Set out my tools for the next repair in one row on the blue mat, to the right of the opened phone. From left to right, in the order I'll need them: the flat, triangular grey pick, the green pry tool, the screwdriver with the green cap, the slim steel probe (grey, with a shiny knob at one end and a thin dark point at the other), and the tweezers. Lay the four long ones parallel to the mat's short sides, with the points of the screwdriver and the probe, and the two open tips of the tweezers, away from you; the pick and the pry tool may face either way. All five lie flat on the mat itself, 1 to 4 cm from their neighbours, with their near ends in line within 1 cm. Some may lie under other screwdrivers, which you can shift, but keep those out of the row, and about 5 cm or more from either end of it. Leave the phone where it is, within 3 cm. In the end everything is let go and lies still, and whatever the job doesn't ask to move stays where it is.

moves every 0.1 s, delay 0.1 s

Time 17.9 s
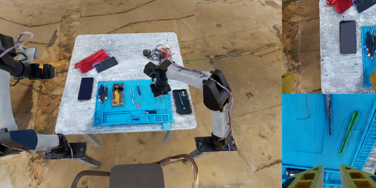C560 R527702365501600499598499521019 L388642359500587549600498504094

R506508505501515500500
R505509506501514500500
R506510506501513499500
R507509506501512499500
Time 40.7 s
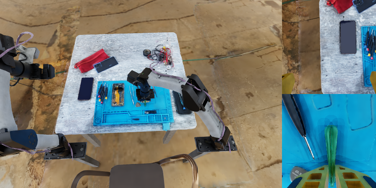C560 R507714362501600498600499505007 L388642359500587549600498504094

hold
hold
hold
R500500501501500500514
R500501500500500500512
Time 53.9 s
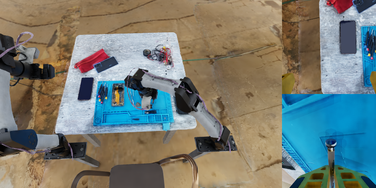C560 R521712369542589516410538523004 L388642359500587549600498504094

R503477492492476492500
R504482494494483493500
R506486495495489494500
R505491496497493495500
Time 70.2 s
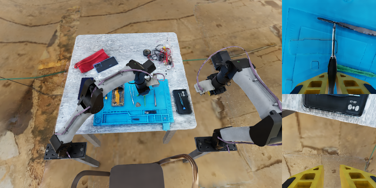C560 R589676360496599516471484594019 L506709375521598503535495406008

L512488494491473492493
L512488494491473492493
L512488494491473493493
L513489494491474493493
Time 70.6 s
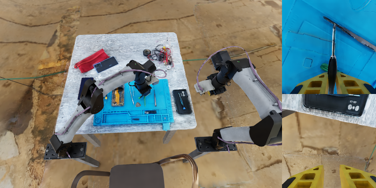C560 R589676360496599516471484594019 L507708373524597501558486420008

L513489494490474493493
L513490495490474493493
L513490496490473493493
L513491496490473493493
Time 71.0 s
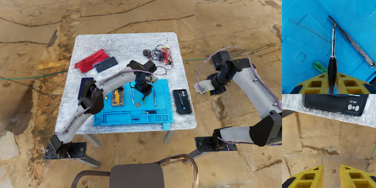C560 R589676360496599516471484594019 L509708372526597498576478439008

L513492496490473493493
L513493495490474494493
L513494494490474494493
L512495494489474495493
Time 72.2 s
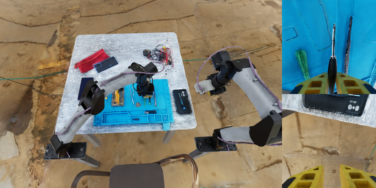C560 R589676360496599516471484594019 L514710368532594493595468504008

L503508497498500500493
L503504498
L503504498
L503502498
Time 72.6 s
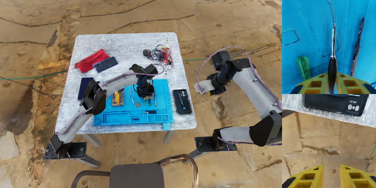C560 R589676360496599516471484594019 L513714368530595492595470505008

L504497498
L503497498
L503496498
L503496498
L503496498
L503496498
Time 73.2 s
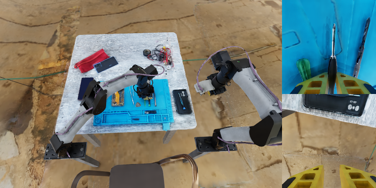C560 R589676360496599516471484594019 L513715368530595491595470505008

L503496498
L503496498
L503496498
L503496498
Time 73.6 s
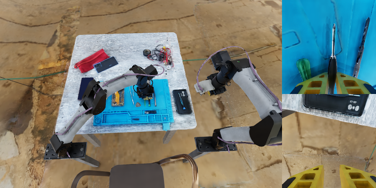C560 R589676360496599516471484594019 L513715368531595492595470505008

L503496498
L503496498
L503497498
L502497499
L500497500
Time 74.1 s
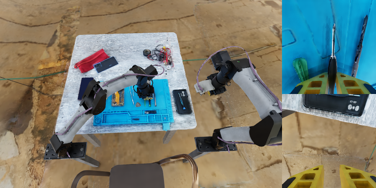C560 R589676360496599516471484594019 L514715367532594491595468505008

L499497502
L497497504
L496497505
L497497505
L498491505
L500484506503499499493
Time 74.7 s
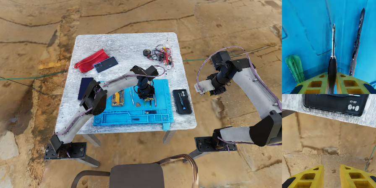C560 R589676360496599516471484594019 L515715366533594490595468504008

L501488505
L500495503501499500493
L499496502
L499499502
L499501502500500501493
L499501502
L499501502
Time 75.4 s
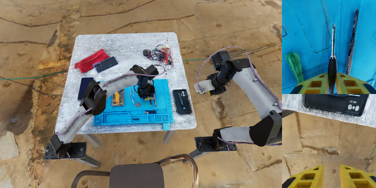C560 R589676360496599516471484594019 L515713366533594490594467505008

L498503502
L498504502
L498504502
L498504502
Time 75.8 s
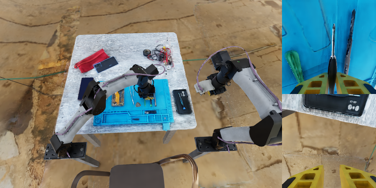C560 R589676360496599516471484594019 L515713367533594490594467505008

L498505502
L498506501
L498507501
L498507500
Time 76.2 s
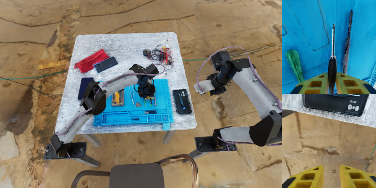C560 R589676360496599516471484594019 L515712367533594491594467505008

L498506500
L499505501
L499503500
hold
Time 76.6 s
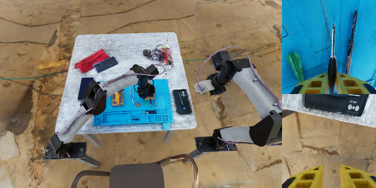C560 R589676360496599516471484594019 L515713367532594490595468505008

hold
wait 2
L500499500501500500514
L500499500501500500514
L500499500500500500512
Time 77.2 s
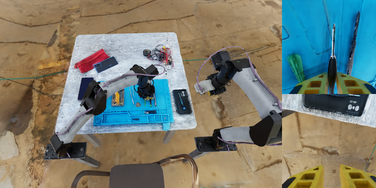C560 R589676359496599516471484594019 L515714367532594490595468505015

hold
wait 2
L501493501501500498500
L502487501502500497500
L503477502503500496500
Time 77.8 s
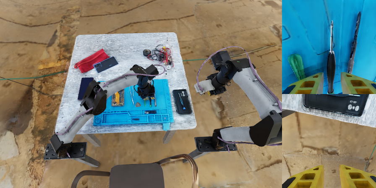C560 R589676359496599516471484594019 L514714367532594490595469505021

L505465504505500494500
L491461505512496497506
L478458506518493501506
L467462508523490504500
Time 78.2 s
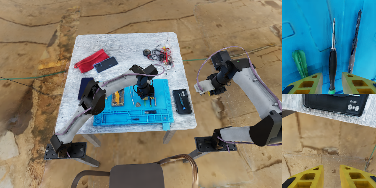C560 R589676359496599516471484594019 L512712366531595493595470505025

L469465514526488504500
L471476516527487503500
L475483516525488503500
L481485514522489502500
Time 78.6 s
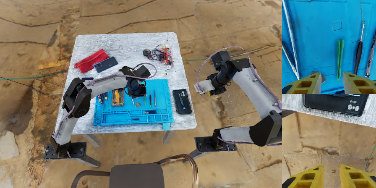C560 R589676359496599516471484594019 L498706367522597514597476508026

L493483514517492499500
L495483513515493498500
L495485510514494498500
L493487507513495498500
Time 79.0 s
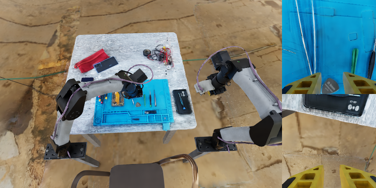C560 R589676359496599516471484594019 L493707369517595528597479512026

L495486506512495498500
L498485507511496497500
L498485507511496497500
L497486506511496498500
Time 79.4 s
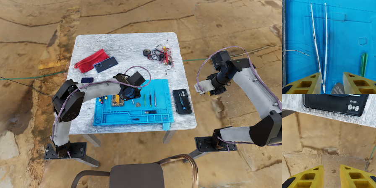C560 R589676359496599516471484594019 L489708369514593535597480513026

L498486505510496498500
L501485505508497497500
L503484505507498497500
L504484505506498496500
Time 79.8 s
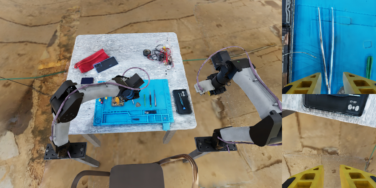C560 R589676359496599516471484594019 L487708370512591539597481514026

L504484504505498496500
L504485503505498497500
L503485502504498497500
L503486502504499497500
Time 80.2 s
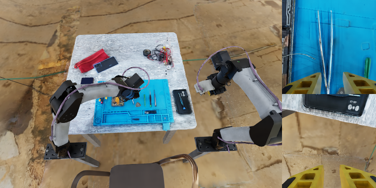C560 R589676359496599516471484594019 L487707370513590541597480514026

L503491501503499498500
L501498501
L500503500
L499504499
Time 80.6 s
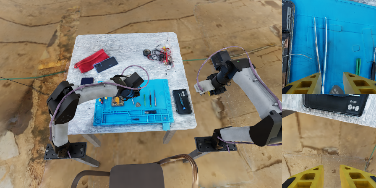C560 R589676359496599516471484594019 L488703371515588544596476515026

L499503499
L500503499
L500503500
L500502500
L500502500
L500502500
L500502500
L499508501498501502500
L498514503497502504500
L498519502496501505500
L499521501496502505500
L499516500496502504500
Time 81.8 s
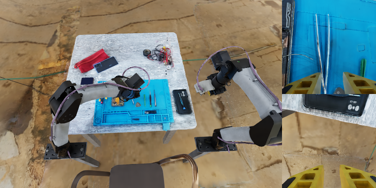C560 R589676359496599516471484594019 L488707371513590543597479515026

L500511500497501503500
L500510500497501502500
L500511500497501502500
L500509500498501502500
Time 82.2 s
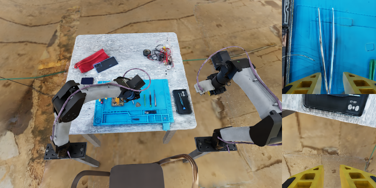C560 R589676359496599516471484594019 L487710370510591541597482515026

L500509500498501502500
L500510500498501502500
L500509500498501502500
L500507501
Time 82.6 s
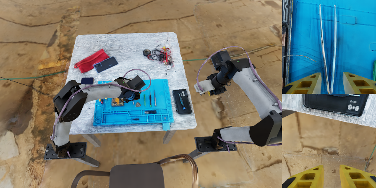C560 R589676359496599516471484594019 L487712370509591540598484515026

L500505501
L501503501
L501503501
L501503501
L500503501
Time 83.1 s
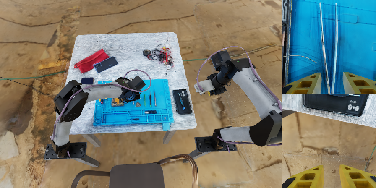C560 R589676359496599516471484594019 L487713370509591540598484515026

L500502500
hold
hold
hold
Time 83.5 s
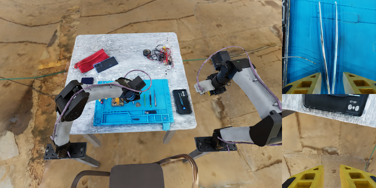C560 R589676359496599516471484594019 L487713370508592539598485514026

hold
hold
L500500500499500499474
L500500500499500499474
L500500500500500499489
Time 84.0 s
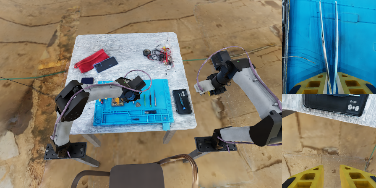C560 R589676359496599516471484594019 L487713370508592539598485514007

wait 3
L501494501
L502488502502500497498
L503478503503500495498
L505468504505500493498
L518463503505501492498
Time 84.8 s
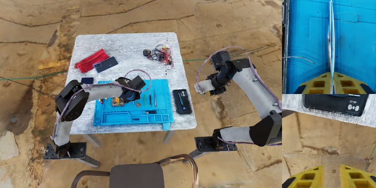C560 R589676359496599516471484594019 L487713370509592538598485514003

L532460502505502492498
L544462501504502492500
L534473498502502495500
L532492492499502498500
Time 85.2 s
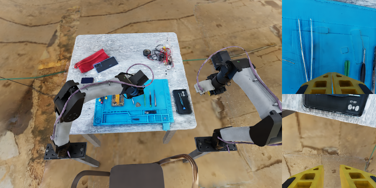C560 R589676359496599516471484594019 L497701373518588544596475511000

L530505489496501500500
L539505491497502499500
L531501493
L534499491499502497500
